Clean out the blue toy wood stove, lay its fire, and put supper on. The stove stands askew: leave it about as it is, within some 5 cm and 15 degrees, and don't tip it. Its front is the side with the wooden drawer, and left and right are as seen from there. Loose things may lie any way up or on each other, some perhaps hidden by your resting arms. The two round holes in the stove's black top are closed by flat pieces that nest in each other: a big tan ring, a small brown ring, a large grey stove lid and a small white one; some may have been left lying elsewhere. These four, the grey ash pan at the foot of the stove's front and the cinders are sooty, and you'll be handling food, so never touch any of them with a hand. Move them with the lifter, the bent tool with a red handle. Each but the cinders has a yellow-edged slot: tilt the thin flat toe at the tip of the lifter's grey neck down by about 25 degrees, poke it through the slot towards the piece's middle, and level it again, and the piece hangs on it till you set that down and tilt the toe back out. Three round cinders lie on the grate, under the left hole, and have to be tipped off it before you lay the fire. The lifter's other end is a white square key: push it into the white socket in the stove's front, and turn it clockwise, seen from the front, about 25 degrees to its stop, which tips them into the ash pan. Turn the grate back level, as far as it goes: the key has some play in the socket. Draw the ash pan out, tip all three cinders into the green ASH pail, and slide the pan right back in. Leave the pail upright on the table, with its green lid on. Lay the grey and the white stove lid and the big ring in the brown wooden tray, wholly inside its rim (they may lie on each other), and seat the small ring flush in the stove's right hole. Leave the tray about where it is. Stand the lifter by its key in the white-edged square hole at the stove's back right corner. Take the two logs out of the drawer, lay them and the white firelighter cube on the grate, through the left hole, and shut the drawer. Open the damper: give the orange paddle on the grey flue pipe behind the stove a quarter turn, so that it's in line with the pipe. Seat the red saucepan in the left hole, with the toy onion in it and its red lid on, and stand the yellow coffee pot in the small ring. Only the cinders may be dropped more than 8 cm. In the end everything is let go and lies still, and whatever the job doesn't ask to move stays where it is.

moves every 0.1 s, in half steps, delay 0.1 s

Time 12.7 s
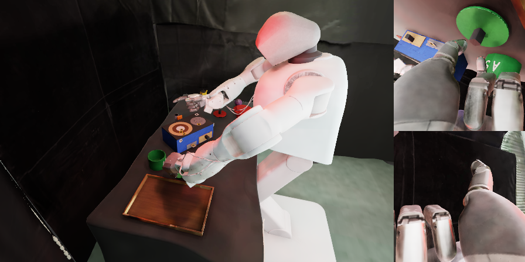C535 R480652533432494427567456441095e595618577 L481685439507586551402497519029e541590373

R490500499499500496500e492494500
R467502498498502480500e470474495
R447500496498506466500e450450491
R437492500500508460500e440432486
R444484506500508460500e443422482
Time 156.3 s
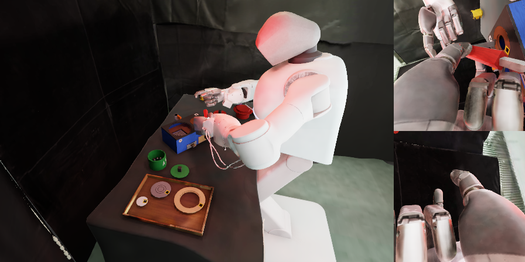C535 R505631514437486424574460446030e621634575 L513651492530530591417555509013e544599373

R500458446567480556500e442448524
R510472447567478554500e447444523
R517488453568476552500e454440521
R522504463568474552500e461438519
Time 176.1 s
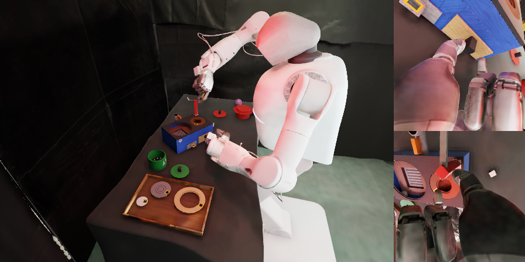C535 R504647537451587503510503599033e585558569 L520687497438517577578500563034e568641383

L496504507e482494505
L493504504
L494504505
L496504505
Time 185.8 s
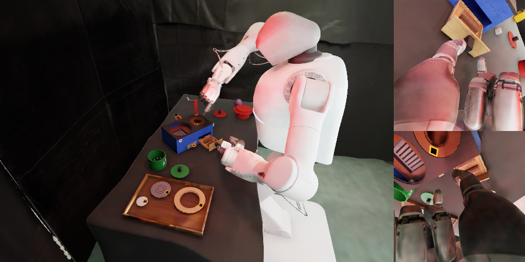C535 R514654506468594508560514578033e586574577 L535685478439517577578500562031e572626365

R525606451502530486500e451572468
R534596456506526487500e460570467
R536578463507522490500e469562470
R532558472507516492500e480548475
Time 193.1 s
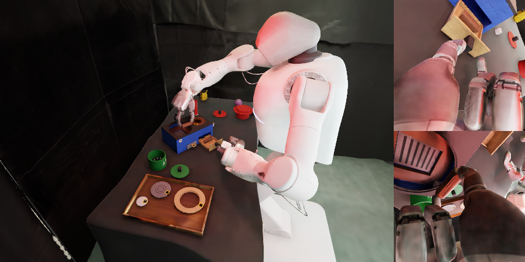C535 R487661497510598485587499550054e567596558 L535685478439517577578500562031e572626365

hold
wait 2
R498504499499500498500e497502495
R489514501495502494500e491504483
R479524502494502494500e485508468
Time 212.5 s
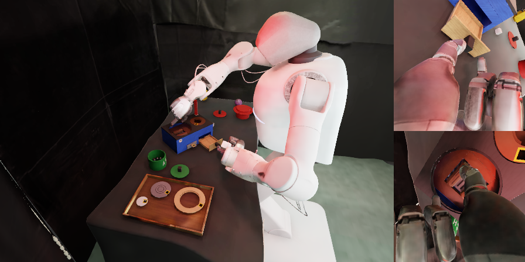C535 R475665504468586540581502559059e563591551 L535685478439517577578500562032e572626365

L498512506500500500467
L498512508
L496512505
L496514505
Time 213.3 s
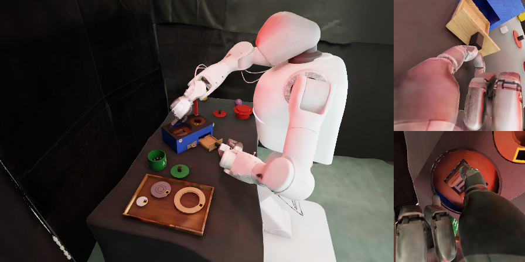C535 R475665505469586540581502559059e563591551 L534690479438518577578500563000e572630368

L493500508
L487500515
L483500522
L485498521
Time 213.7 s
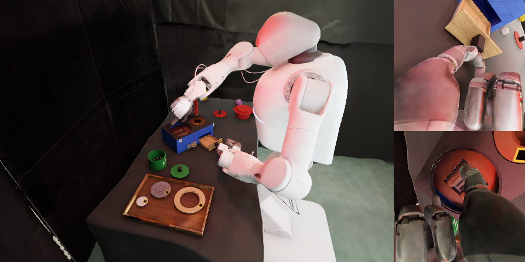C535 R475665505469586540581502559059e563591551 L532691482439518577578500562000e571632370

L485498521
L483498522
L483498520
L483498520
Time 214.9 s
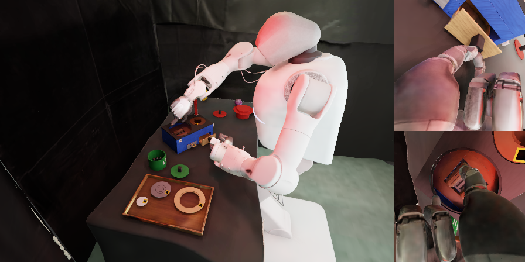C535 R475665505469586540581502559059e563591551 L523691492439518577578500562000e567638380

L493498510
L493498510
L493500508
L493500508
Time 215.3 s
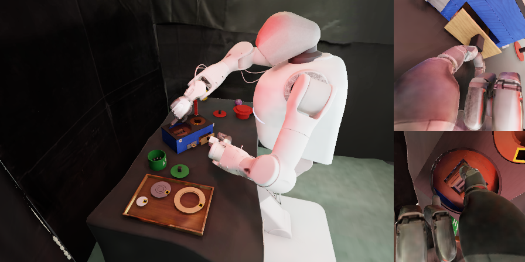C535 R475665505469586540581502559059e563591551 L522691494439518577578500562000e566639382

L493498508
L494498506
L496498507
L496498507
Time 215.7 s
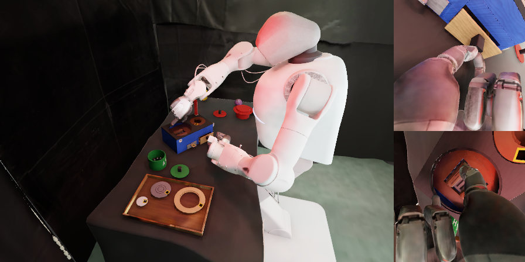C535 R475665505469586540581502559059e563591551 L521691496439518577578500562000e565639383

L496500505
L496500505
L494498506
L494498506
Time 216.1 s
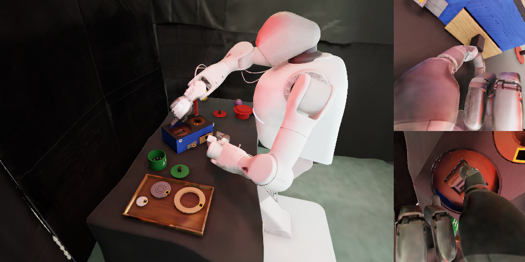C535 R475665505469586540581502559059e563591551 L520691497439518577578500562000e565640384

L496498505
L496500505
L496500507
L496498507
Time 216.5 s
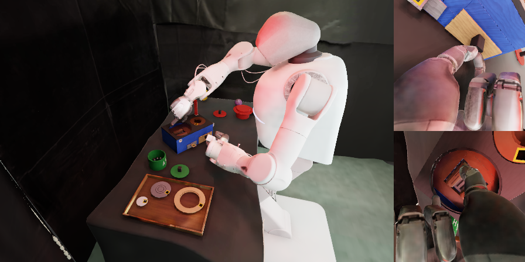C535 R475665505469586540581502559059e563591551 L519691498438518577578500562000e564640385

L499498504
hold
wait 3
L504500495
L507500490
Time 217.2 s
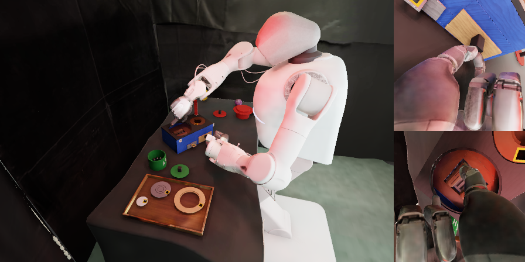C535 R475665505469586540581502559059e563591551 L519691498439517577578500562000e564640385

L508502488
L508492488500500500530
L510484488500500500530
L508484488498500499517
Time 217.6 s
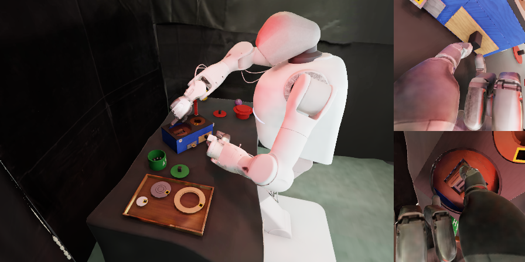C535 R475665505469586540581502559059e563591551 L521689496439517577578500562018e565639383

L508484488
L508482488
L508482488
L504492493
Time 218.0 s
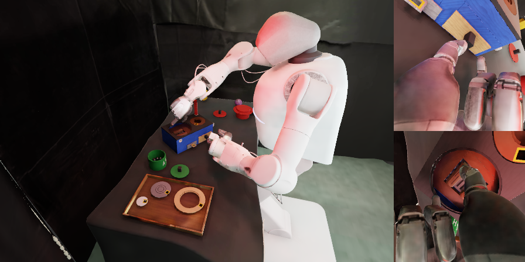C535 R475665505469586540581502559059e563591551 L522685494439518577578500562027e566637379

hold
hold
hold
R498494506498504501500e504502507
R487478521492512506500e509506519
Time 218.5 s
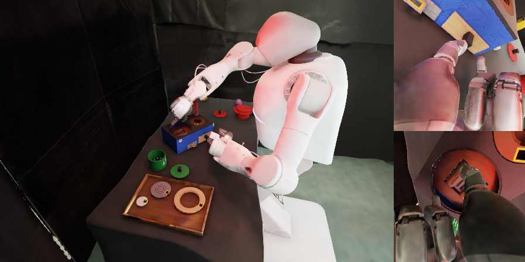C535 R475665505469586540581502558059e563591552 L523684494439518577578500562027e566636378

R473460548486522512500e517510534
R466442577482534518500e527514548
R464424610481544521500e537518557
R466410644480550523500e545520564
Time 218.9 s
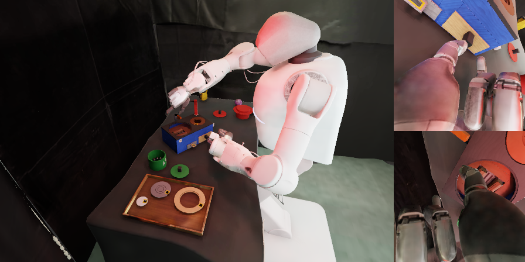C535 R469654518467587536590517539059e568593560 L523684493439518577578500562027e566636378

R477400679482556526500e555518567
R496394706486562527500e562516565
R520394722487564528500e569516563
R544396727490562526500e570512557
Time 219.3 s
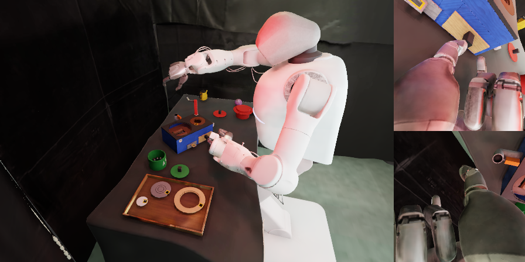C535 R466631558466586539592539494059e580597573 L523684493439518577578500562027e566636378

R565400719495558524500e571508549
R577410693498552520500e565504541
R579424660499544516500e555502531
R567442617500534513500e542500521
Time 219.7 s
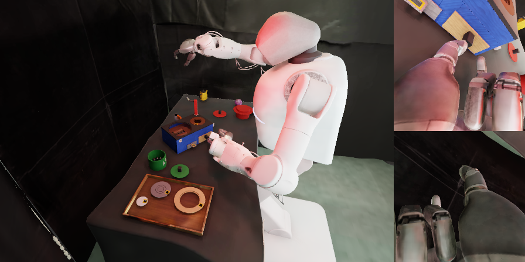C535 R480610602471582549573552457059e594598583 L523684493439518577578500562027e566636378

R540468567501520509500e526500512
R514490523501506502500e509500505
R503500503
hold
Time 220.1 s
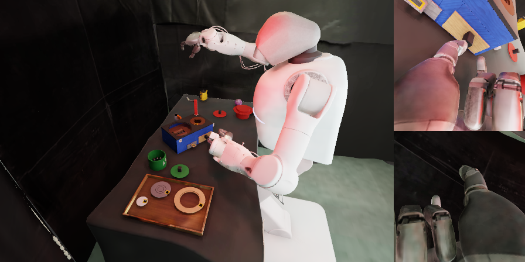C535 R487604614473580553565556449059e599599586 L523684493439518577578500562027e566636378

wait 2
R500520487499496498500e502506501
R499578449492486491500e510524501
R507650402485476481500e523542501
R531702359479468473500e534556500
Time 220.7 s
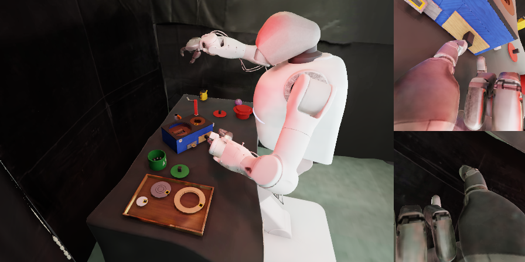C535 R487616606473584548572550452059e602602586 L523684493439518577578500562027e566636378

R565728328471464470500e546562499
R603728312464464466500e555560498
R631700312461468465500e556552496
R639658327462474467500e554540495
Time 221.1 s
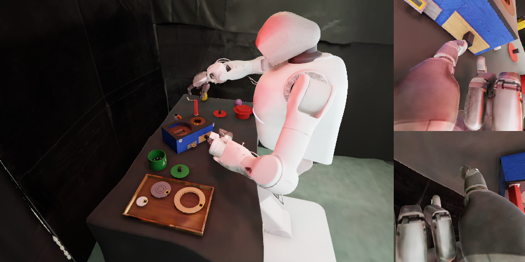C535 R504663567486597520592520466059e611614586 L523684493439518577578500562027e566636378

R621608365470482474500e543528496
R576558421481490486500e526514497
R527520473493498496500e511504499
R503502497
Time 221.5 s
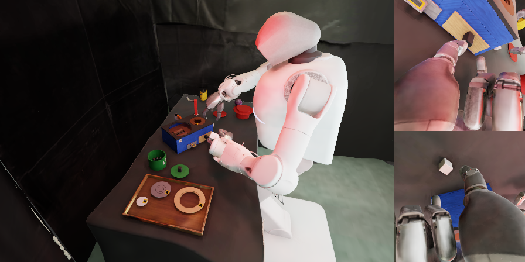C535 R525683543500600500597500475059e619620585 L523684493439518577578500562027e566636378

hold
hold
hold
R500510500500498500478
R500518500500498500478
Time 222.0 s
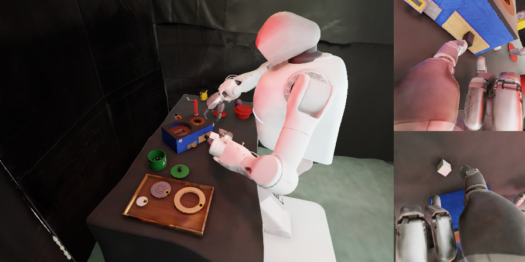C535 R526684543500600500597500475052e619620585 L523684493439518577578500562027e566636378

R501522498500498500493
R501522498
R501522498
R501520498
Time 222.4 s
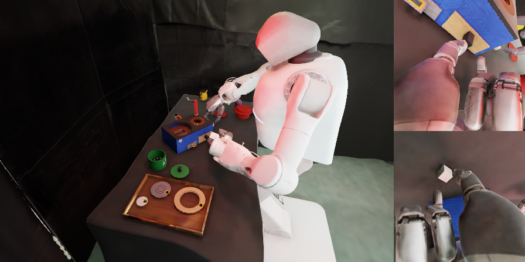C535 R526688543500600500597500476036e619621584 L523684493439518577578500562027e566636378

R501518498
R500516500e505518491
R500514500e507518492
R501516498
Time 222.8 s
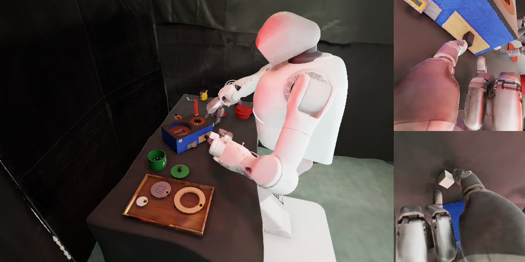C535 R526692543500600500597500476036e619624583 L523684493439518577578500562027e566636378

R499508498500498500464
R501502498500498500464
R500500500500500500488
R500500500500500500488
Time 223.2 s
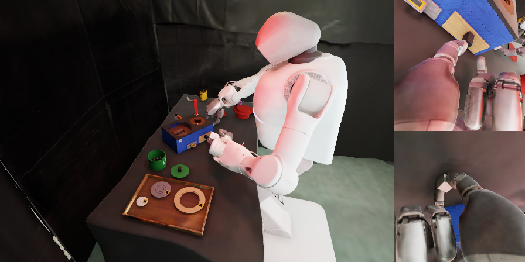C535 R526693543500600500597500476015e619625582 L523684493439518577578500562027e566636378

R500500500500500500488
R500490500
R500480500
R499478502
R500478500
R500476500
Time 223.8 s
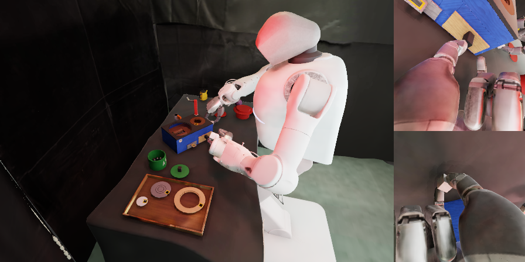C535 R526690543500600500597500476015e619624583 L523684493439518577578500562027e566636378

R499476502e509504499
R499488502e507508496
hold
hold
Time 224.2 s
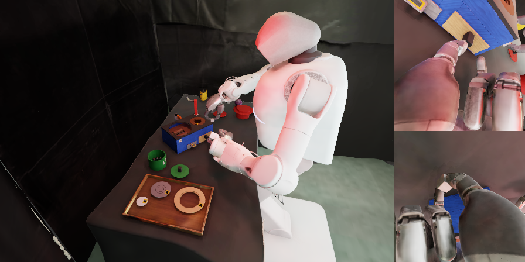C535 R525686543500600500597500476015e620624583 L523684493439518577578500562027e566636378

hold
R492490506e497496503
R471460520499498504490e488484507
R445420536498494506490e477468514
R431384548496494507490e469454518
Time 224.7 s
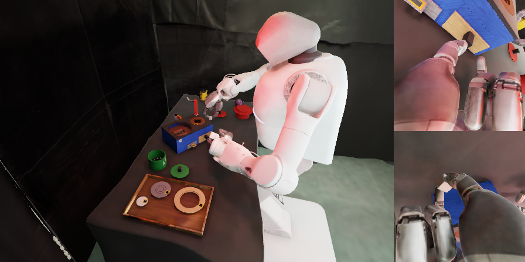C535 R521680546499600499598501478015e618621584 L523684493439518577578500562027e566636378

R430358550495494511490e469446518
R440348546494494513490e474444515
R455354538493494510490e481448513
R471380527493494508490e486458510
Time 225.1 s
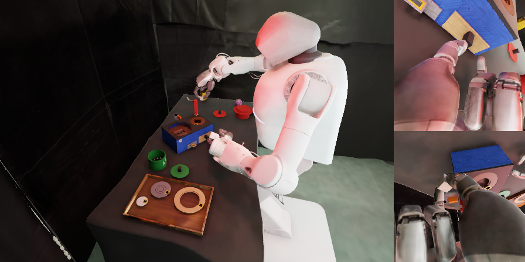C535 R508650556492600494598507483015e612611587 L523684493439518577578500562027e566636378

R485426514496496507490e494474506
R496472507e499490502
R499494502
hold
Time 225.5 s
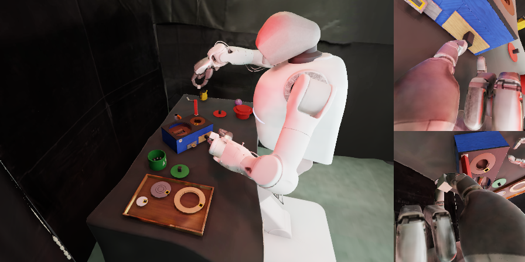C535 R505636558488599492598510485015e610605588 L523684493439518577578500562027e566636378

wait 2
R490504484496496501490e489502496
R464512445487488500490e460508486
R435518397480478502490e425510471
R420520357477468506490e403506456
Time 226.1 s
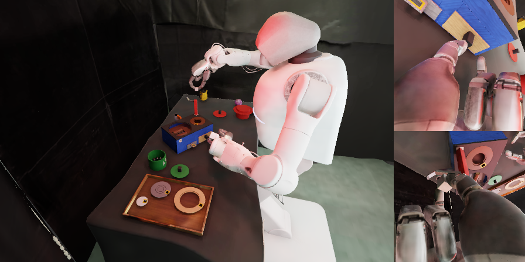C535 R499638550489598485599510491015e604606586 L523684493439518577578500562027e566636378

R419518335481462507490e392498442
R428512332485462508490e393490432
R445504345491464510490e408484430
R464500378497472510490e431482439
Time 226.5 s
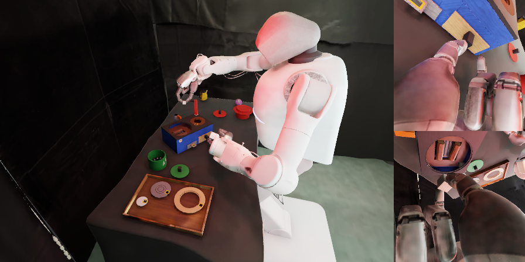C535 R483642516491595469598515516015e583606574 L523684493439518577578500562027e566636378

R480498427498484506490e460488461
R492500472499494502490e484496485
R497500495
hold
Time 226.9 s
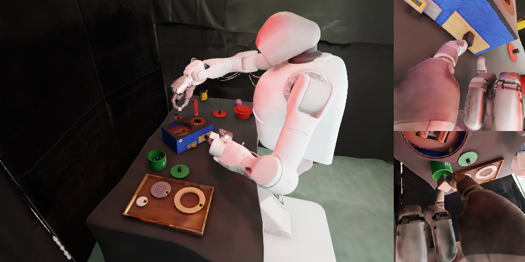C535 R479642503491594467595518526015e575603566 L523684493439518577578500562027e566636378

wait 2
R497516495504494499490e491498489
R493558483517480499490e473498465
R494598473530466499490e456498438
R499608477538458499490e452496425
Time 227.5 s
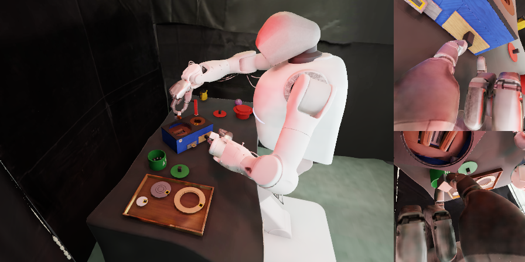C535 R478652501495597475591515538015e571603562 L523684493439518577578500562027e566636378

R501588490540460500490e459494429
R502552499528474498490e475494451
R501518498511490499490e491498481
hold
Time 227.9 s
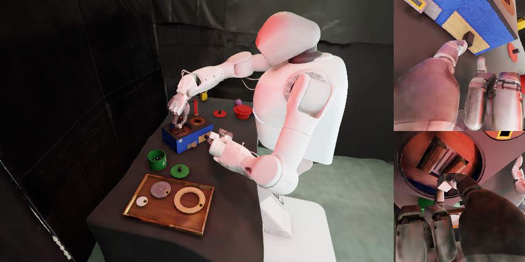C535 R479667499499600498580502560015e564602549 L523684493439518577578500562027e566636378

hold
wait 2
R500508500
R500516500
R500512500
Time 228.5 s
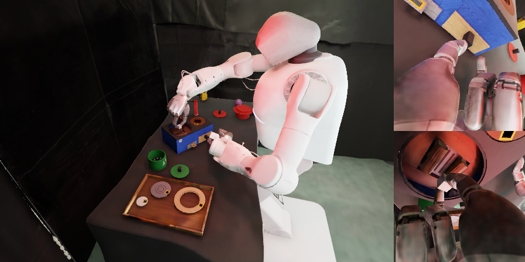C535 R478668499499600498580502560015e563603549 L523684493439518577578500562027e566636378

R502512501
R502514501
R500514500
R498512499
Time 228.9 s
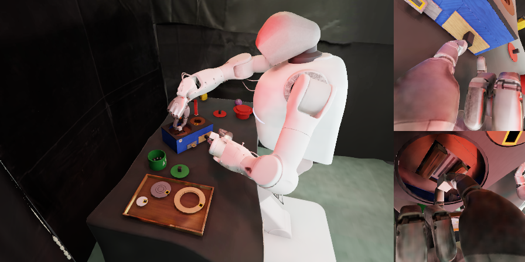C535 R479671499499600498580502561015e563604548 L523684493439518577578500562027e566636378

R500512500
R500512500
R500510500498500499490e497492497
R500506500e496488499
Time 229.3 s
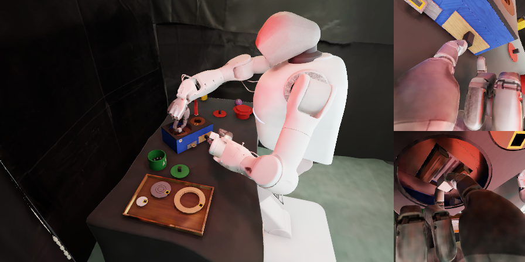C535 R479674499499600498580502560015e563605547 L523684493439518577578500562027e566636378

R498502501
R500506500
R500508500
R500508500
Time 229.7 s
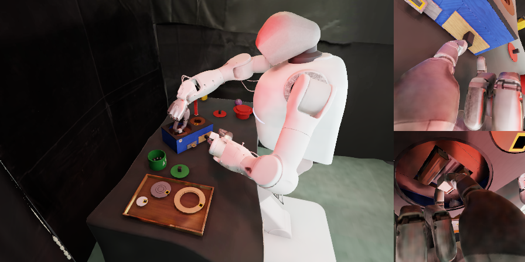C535 R479675499499600497580502561015e563604546 L523684493439518577578500562027e566636378

R500506500
R499506502
R499508502
R500508500
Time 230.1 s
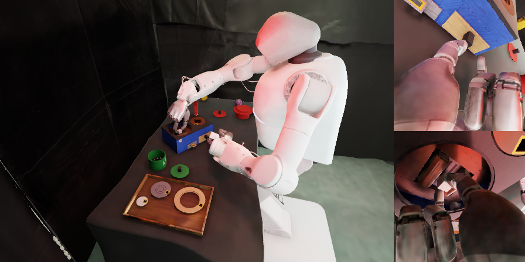C535 R478676500499600497580503560015e563605545 L523684493439518577578500562027e566636378

R500506500
R500506500
R500506500
R500504500
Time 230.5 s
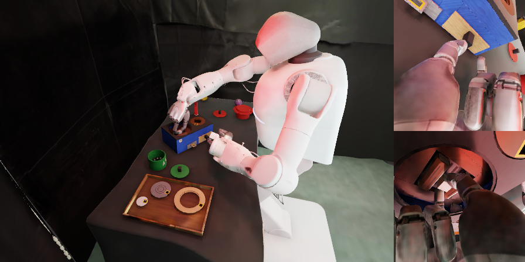C535 R478678500499600497580503560015e563606545 L523684493439518577578500562027e566636378

hold
Re498490501
Re498490501
hold
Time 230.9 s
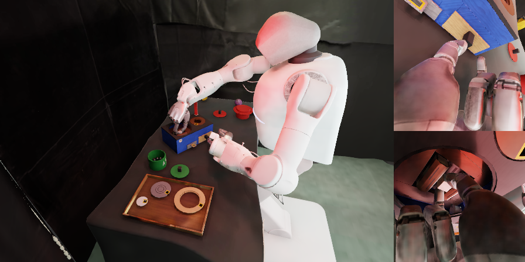C535 R479678499499600497579502561015e562605544 L523684493439518577578500562028e566636378

hold
R500500500499500502514
R500500500499500502514
R499500502500500500509
